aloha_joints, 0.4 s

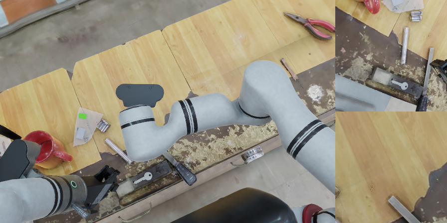R joints 87 111 -128 -69 -119 -96 285, 323 4 61, 15 -7 -99, -42 -91 0, 28. L joints 73 26 6 117 31 45 -241, 233 121 219, 0 -35 -94, 44 -84 32, 0. Camera 135 44 911, 27 -13 -95, -43 -90 0
[1.278, 0.461, 0.108, 2.050, 0.535, 0.781, -4.207, 0.00, 1.514, 1.929, -2.227, -1.211, -2.069, -1.669, 4.967, 0.45]

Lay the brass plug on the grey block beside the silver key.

[1.278, 0.461, 0.108, 2.050, 0.535, 0.781, -4.207, 0.00, 1.437, 1.906, -2.218, -1.372, -2.000, -1.704, 5.051, 0.00]
